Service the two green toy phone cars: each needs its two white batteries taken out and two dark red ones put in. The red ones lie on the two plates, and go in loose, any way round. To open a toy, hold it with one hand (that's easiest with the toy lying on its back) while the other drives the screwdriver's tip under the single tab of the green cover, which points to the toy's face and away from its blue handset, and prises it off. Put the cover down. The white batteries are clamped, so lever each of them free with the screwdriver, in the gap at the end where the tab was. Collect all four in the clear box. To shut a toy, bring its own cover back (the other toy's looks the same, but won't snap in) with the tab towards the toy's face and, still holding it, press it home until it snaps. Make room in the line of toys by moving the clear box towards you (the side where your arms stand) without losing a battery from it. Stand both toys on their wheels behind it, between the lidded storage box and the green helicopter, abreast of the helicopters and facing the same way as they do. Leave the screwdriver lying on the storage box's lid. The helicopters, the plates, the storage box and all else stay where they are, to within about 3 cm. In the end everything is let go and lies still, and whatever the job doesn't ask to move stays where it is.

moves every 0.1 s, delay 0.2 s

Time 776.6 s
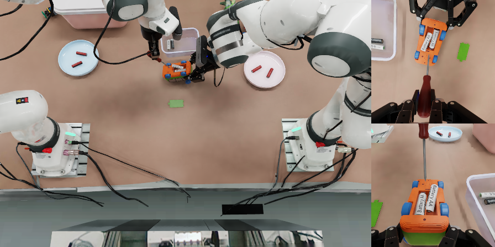C574 R495745381426567504504500600061e580604330 L465713381491599489520491402023e374595341

R505507496 L500502498
R505507496 L500502498
R505507496 L500502498
R505507496 L501502499
R505507496 L501501499
R505507496
R505507496
R505507496499500497528 L496502500499501495490
R505507496499500497528 L491503501499501491490
R505507496499500497528 L487502501498501486490
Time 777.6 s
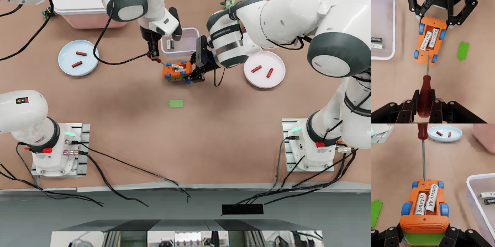C574 R495745381426567504504500600061e580604330 L465714381491599489520491402023e373595341

R504506496499500498521 L480504504500500486490
R500499498499500499509 L472508506502500485490
R497492499 L474509506504500488490
R497489500 L468511505503500481490e436504504
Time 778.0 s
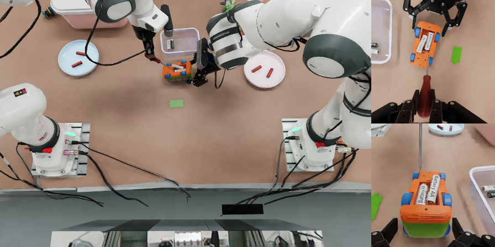C574 R497749380428569503504500600089e578605330 L463714381505599484518483403023e367593337

R498490499 L465510504501501472490
R498486498499501497500 L466505500499502465490
R497481498499501492500e509491488 L471497494496503461490
R493473497499500485500 L482489489495503462490
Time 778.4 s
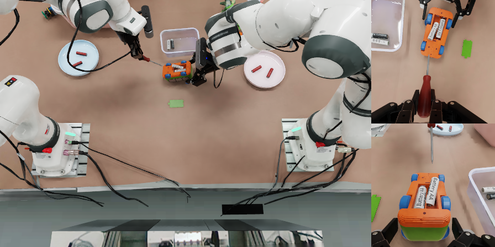C574 R496748381428569504505500600089e578605329 L449720385518598490517487402023e356592334

R489466497499499481500 L491485489496503466490
R487466498500499480500 L499485491497502473490
R488471498500500482500 L504486494499502480490
R494483498500500488500 L508487497501502487490
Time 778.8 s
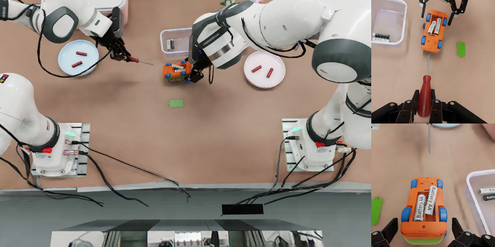C574 R494741381440580503505500600089e580603326 L438723385545588486511478403023e329601338

R499489498499500487500 L509489499502501492490
R502491500499499485500 L509490501503501495490
R502491500498500477500 L507492501503501496490
R499490496497500472500 L507492501503501496490
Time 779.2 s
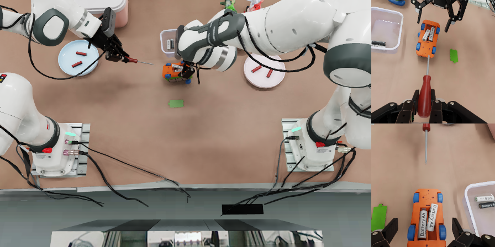C574 R489733381452588505505498600089e583601323 L438721383555582483508475404023e318608338

R496489496496500465500 L507492501503501496490
R494489501497501460500 L507493500502501496490
R492493508499501460500 L505494499501501497490
R491499515501501461500e438550499 L503495499
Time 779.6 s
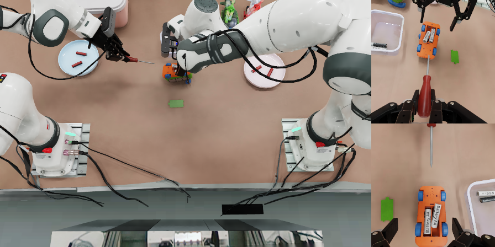C574 R488727378477597500504501600089e581601319 L439721384556581485507477403023e318608338

R493506517503500465460e439554505 L502497500
R495509518503500469460
R499511517502500476460
R502510515501500481460 L498501501
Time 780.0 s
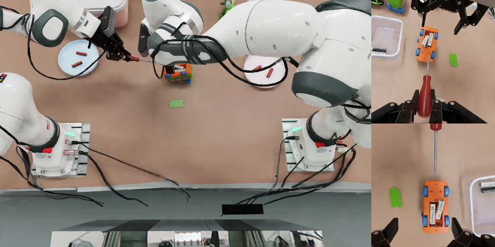C574 R484722377510599499505501600079e570610317 L440719383558580485506477403023e316609339

R505508513501500487475 L498501501
R507506511501500491482 L498501501
R509505508500500494493 L498501501
R511504506500501494500 L498501500
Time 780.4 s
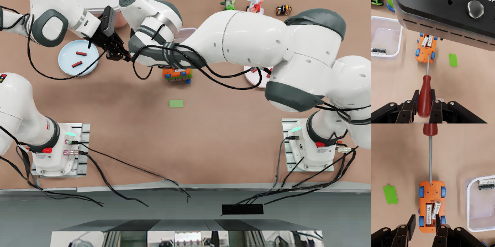C574 R481723379524597500505499600034e561619318 L440719383558580485506477403023e316610339

R512504505499501495500 L499501500
R512505505499500495500
R509505505500500496500 L499502500
R505505504500500497500 L499502500
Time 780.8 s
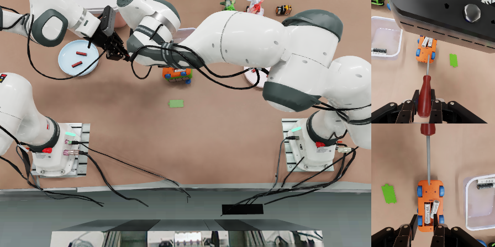C574 R482723380526596500505498600030e560620319 L440719384558580485506477403023e316610339

R502503502 L499502500
L499502500
L499502500
L499502500
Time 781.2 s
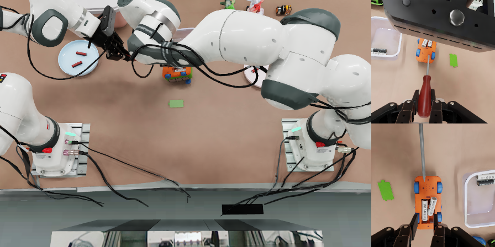C574 R484724381529596500505499600030e560621320 L440719384558580485506477403023e316610339

L499502500
L499502500
L499502500
L499502500
R499501502501504500500 L499502500
R496503505502509500500 L499502500
R493505508504514501500
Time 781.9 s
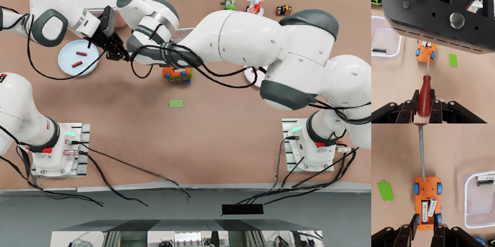C574 R484724381529596500505498600030e559622320 L440719383558580485506477403023e316610339

R490508511505516501500
R492513510504514501500
R493516508502511501500
R495517505501507501500
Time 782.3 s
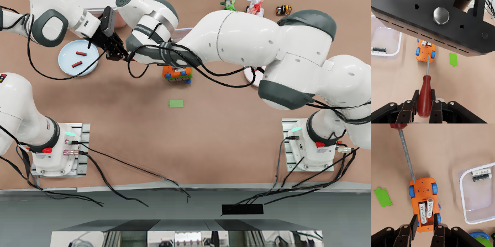C574 R483725383530595501518493598030e558623321 L440719383558580485506477403023e316609339

R496517502499505502500
R496516500499503503500
R495516499498502504500
R495516499498502504500
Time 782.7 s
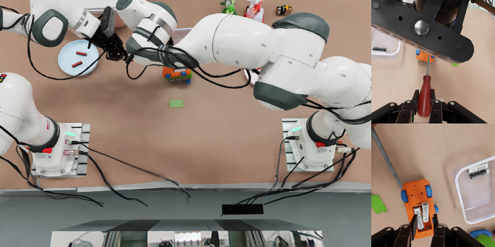C574 R484729385532595502524490597030e557626321 L439720383557580485506477403023e316609339

R497517498498502504500
R498518498498502504500
R499519497498502504500
R500519497497502505500
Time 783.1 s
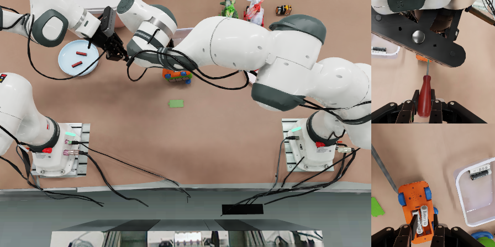C574 R484732386532595503524489597030e556627321 L440720383557580485506477403023e316609339

R500519496497502505500
R500518495497502505500
R500517495497501504500
R498513494497501504500
